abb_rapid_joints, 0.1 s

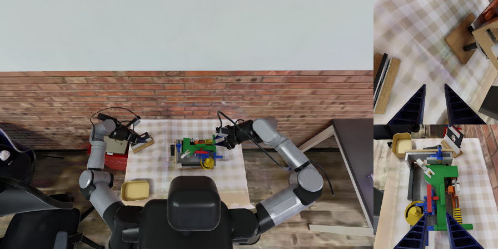R joints -87 -86 69 -94 41 -69 23, 393 -157 354, 1 70 -71, 100 0 2, 29. L joints -52 56 -19 -60 96 90 122, 462 250 206, 10 -63 -77, -62 -64 44, 29. Camera 25 -4 1296, 45 0 -89, -1 -100 0
T_ROB_R: MoveAbsJ [-87.0,-85.9,68.9,-93.9,40.9,-68.7,23.2], vmax, fine, tool0;
T_ROB_R: g_MoveTo 29.0;
T_ROB_L: MoveAbsJ [-51.8,56.0,-18.8,-59.8,96.1,90.1,122.3], vmax, fine, tool0;
T_ROB_L: g_MoveTo 29.3;

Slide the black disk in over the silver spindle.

T_ROB_R: g_MoveTo 30.2;
T_ROB_L: MoveAbsJ [-55.3,56.0,-21.2,-57.3,93.0,91.2,125.7], vmax, fine, tool0;
T_ROB_L: g_MoveTo 29.7;
